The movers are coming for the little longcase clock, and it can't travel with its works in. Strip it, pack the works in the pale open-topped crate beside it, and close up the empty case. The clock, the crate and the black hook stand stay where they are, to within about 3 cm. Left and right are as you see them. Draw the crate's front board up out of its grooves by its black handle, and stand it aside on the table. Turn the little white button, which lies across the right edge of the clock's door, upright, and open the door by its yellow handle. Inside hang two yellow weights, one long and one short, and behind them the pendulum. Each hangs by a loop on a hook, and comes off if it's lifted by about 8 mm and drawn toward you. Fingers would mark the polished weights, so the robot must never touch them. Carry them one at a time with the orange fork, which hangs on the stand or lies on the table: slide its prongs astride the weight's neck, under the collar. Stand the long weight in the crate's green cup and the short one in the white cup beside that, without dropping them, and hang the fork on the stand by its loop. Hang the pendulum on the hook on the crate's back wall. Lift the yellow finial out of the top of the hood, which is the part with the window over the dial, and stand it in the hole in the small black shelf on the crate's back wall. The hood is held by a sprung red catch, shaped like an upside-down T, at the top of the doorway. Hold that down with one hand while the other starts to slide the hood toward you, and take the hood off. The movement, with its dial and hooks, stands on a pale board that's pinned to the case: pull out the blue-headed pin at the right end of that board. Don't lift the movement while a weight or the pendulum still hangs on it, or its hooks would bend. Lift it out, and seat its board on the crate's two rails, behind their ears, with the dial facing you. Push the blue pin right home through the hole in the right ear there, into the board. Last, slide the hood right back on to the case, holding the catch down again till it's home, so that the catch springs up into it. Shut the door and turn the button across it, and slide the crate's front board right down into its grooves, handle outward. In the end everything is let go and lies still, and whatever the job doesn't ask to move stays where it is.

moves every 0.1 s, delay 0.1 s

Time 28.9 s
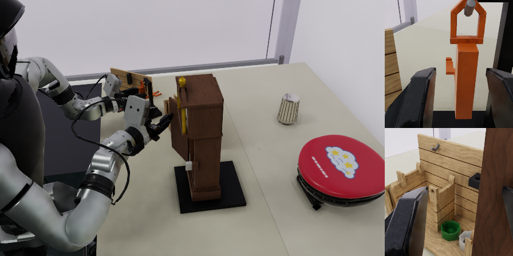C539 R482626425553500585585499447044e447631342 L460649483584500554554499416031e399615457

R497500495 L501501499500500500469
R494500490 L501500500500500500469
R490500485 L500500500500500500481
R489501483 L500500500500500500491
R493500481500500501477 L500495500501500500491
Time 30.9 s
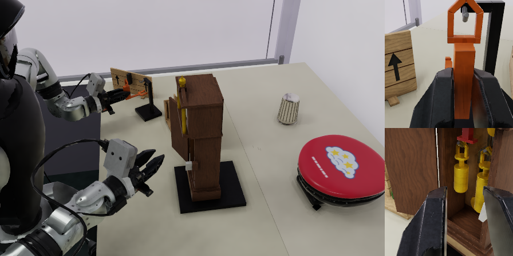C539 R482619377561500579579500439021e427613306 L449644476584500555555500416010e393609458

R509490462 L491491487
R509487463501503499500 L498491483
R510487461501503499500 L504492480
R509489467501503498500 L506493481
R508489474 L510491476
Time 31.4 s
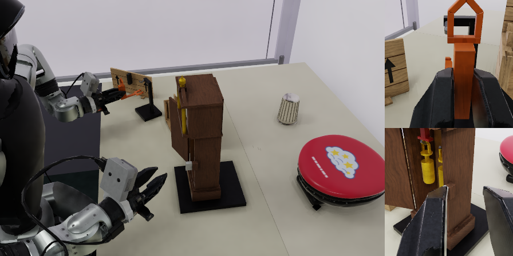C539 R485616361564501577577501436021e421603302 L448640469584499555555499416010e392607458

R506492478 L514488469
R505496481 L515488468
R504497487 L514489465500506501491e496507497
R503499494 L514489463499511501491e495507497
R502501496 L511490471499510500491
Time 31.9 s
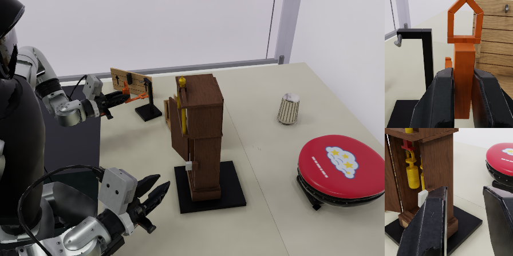C539 R486613356564498577577500436021e419600301 L454636457586501551551500414010e393608458

R502502497 L512489469500514498491
R501503497 L512490464500518499491
R501503497 L513489456499523499491
R501503497 L513489454499524500491
R501503497 L512490454499524500491
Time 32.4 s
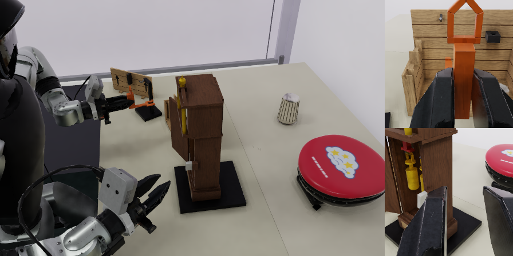C539 R486613356564497577577500436021e419600301 L460631443596500528528500404010e394609458

R501503497 L512490454500524501491
R501503497 L511491455499519501491
R501502498 L511493455499515501491
R501502498 L507495465498510501491
R501502498 L507497466499507502491
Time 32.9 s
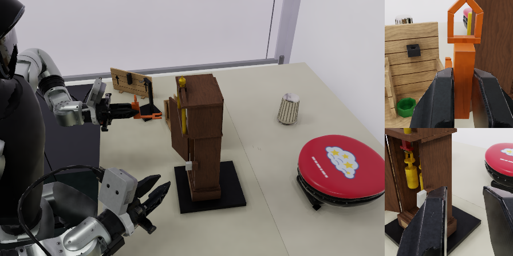C539 R486613355564498577577500436021e419600301 L466627426600499502502500400010e398612458

R501502498 L509496464499504501491
R501502498 L510495460499504501491
R501502498 L512496461
R501502498 L514497464
L511498473
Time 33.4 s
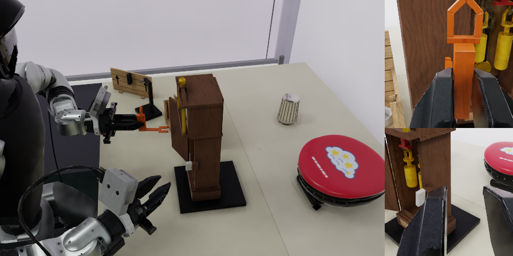C539 R487614355564499576576500436021e419600301 L472625410600499497497499400010e407624452

L512501482501497500491
L514502488501495498491
L515500488500495497491
L512499493501495497491
L510497493500496497491
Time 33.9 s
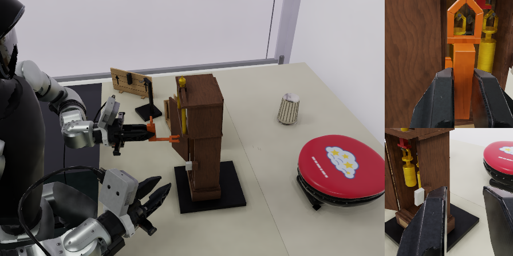C539 R487614355565499576576500435021e419600301 L478626404600499503503500400010e415631443

L508497494500497497491
L507496495500497497491
L507496495500498497491
L507495494499498497491
L507495495499498497491e502507487
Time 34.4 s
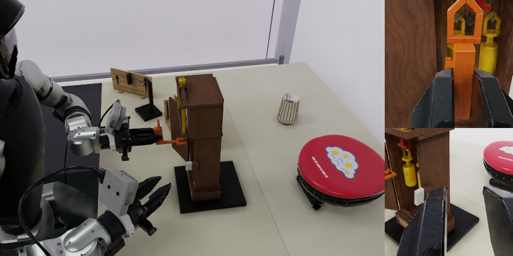C539 R487614355565499576576500435021e419600301 L482627403600498507507501400010e418633439

L505494495499498497491e500507488
L502494498500499497491
L500494498
L499494497
L499494497
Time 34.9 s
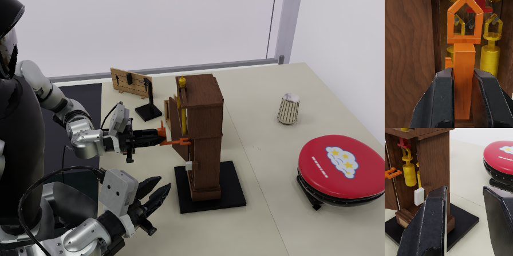C539 R487614355565499576576500435021e419600301 L484627402599497510510501400010e419635436

L499494497
L499495497
L499494497498501498491
L499494497498501498491
L499494497498501497491
L498494496498501498491
L498494497498501498491
L498495497
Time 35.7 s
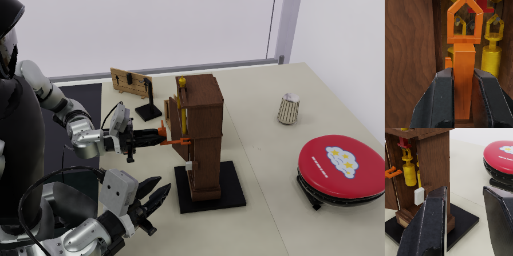C539 R487614355565499576576500435021e419600301 L484627402599497510510501401010e419635436

L498494496498501498491
L498494496498501498491
L498494496
L498494496499501498491
L498494496
L498494496498501498491
L498494496498501497491
L498494496498501497491
L498494496498501497491
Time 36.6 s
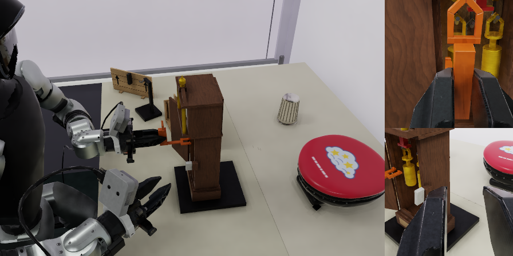C539 R487614355565499576576500435021e419600301 L484627402599497510510502401010e419635436

L498495496
L498495496
L499495497
L499496498
L499497499
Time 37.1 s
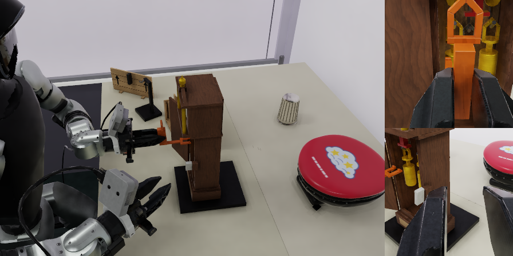C539 R487614355565499576576500435021e419600301 L483626402599495510510501400010e419635436

L500498499
L500498499
hold
L505498501
L510498501499499500491
L515498503
L516498502499498501491
L515499503
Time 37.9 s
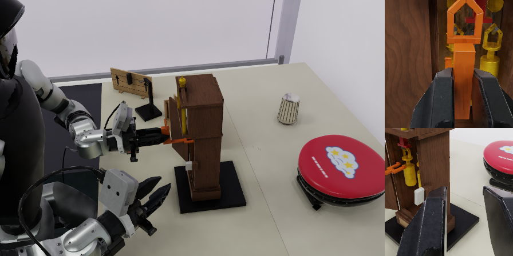C539 R487614355565499576576500435021e419600301 L487626402599495511511500401010e421635435

L514499502499498501491
L512500503
L511498502
L507499502
L504498500
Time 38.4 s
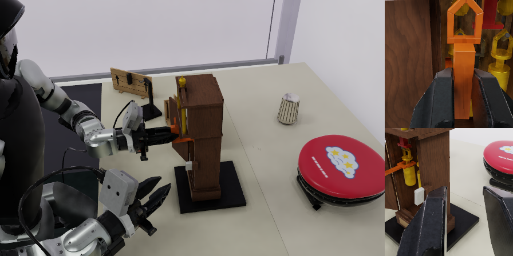C539 R487614355565499576576500435021e419600301 L492626403599496513513500401010e423634434

L502494499
L502491499
L501488500
L500487500
L500490500
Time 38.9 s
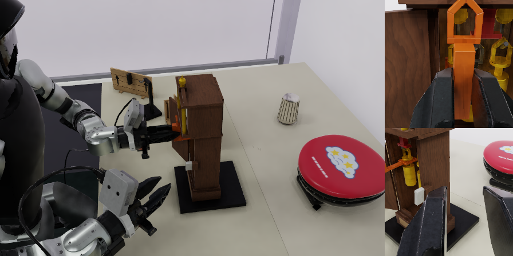C539 R487614355565499576576500435021e419600301 L492624403599497512512499401010e424634434

L501493500
L501496500
L501496500
L501496500
L501496500
L501496500
L500497500
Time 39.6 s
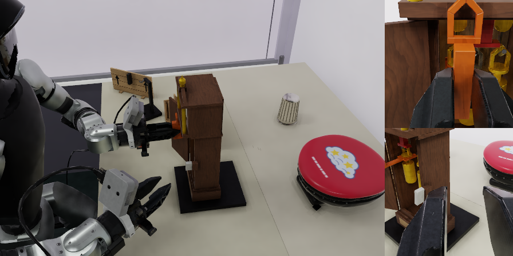C539 R487614355565499576576500435021e419600301 L492622403599497512512499401010e425633434

hold
hold
hold
hold
L495500500
L489500499
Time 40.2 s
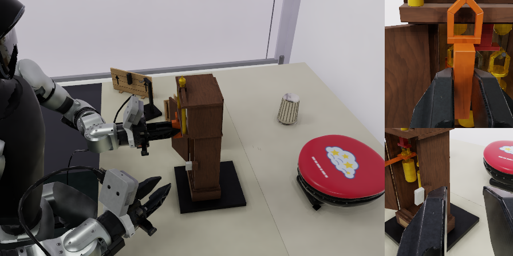C539 R487614355565499576576500435021e419600301 L492622403599496513513499401010e425633434

L483502497
L480504497
L477503496501503500491
L475501495502506499491
L475499498502509500491e477500515
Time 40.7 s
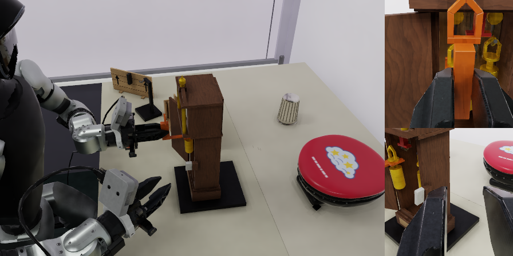C539 R487614355565499576576500435021e419600301 L483623402599496510510499400010e420633437

L475498500501512500491e475496520
L475498512500512501491
L475497523499511501491
L483497517498507501491
L485497518497507501491
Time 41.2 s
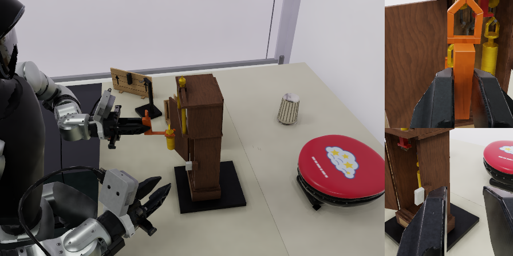C539 R487614355565499576576500435021e419600301 L473623409600499496496503400010e407626449

L483498523497508501491
L480501532498508503491
L484496531496503499491
L488495535496497498491
L492498531497495498491e493470506
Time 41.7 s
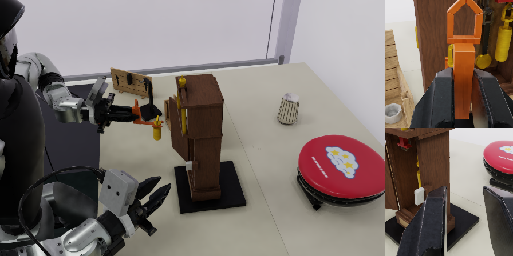C539 R487614355565499576576500435021e419600301 L466624422600503491491500400010e396611458

L496500527499494498491
L499506526498493499491
L504517523499488501491
L510523519500485501491
L517531513501482502491
